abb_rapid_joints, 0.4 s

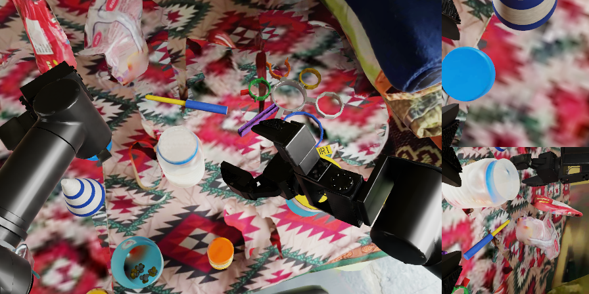R joints 6 -42 20 -136 -38 44 -7, 417 -82 156, 69 52 -51, 61 -79 1, 82. L joints -59 18 -66 -55 161 -57 70, 545 210 22, -1 0 -100, 91 42 -1, 82. Camera 158 6 865, 34 -8 -94, -23 -97 0
T_ROB_R: MoveAbsJ [6.0,-41.6,19.6,-136.1,-37.6,44.2,-6.9], vmax, fine, tool0;
T_ROB_R: g_MoveTo 82.4;
T_ROB_L: MoveAbsJ [-58.6,17.8,-65.7,-55.4,160.9,-57.4,70.0], vmax, fine, tool0;
T_ROB_L: g_MoveTo 82.2;

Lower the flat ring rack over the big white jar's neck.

T_ROB_R: MoveAbsJ [1.7,-43.3,15.6,-136.0,-43.4,52.6,-5.5], vmax, fine, tool0;
T_ROB_L: MoveAbsJ [-58.8,18.1,-66.0,-55.8,160.7,-57.9,70.4], vmax, fine, tool0;
T_ROB_L: g_MoveTo 82.4;
